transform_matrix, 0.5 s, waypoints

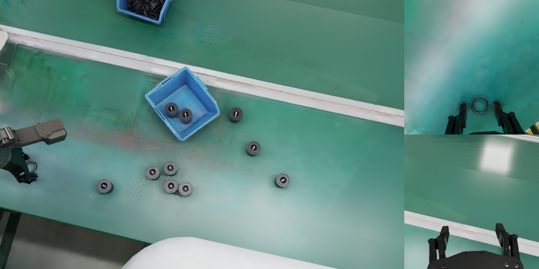R 460 -339 206, 77 19 -60, 26 -96 3, 72. L 196 469 14, 0 0 -100, -75 -66 0, 43. Camera 126 45 903, 25 5 -97, 21 -98 0
right matrix: 0.576 0.261 0.775 0.460 0.179 -0.965 0.192 -0.339 0.798 0.028 -0.603 0.206; gripper: 0.072
left matrix: 0.664 -0.748 0.000 0.196 -0.748 -0.664 0.003 0.469 -0.002 -0.002 -1.000 0.014; gripper: 0.043

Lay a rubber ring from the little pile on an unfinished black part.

left matrix: 0.664 -0.748 0.002 0.197 -0.748 -0.664 0.004 0.468 -0.002 -0.004 -1.000 0.016
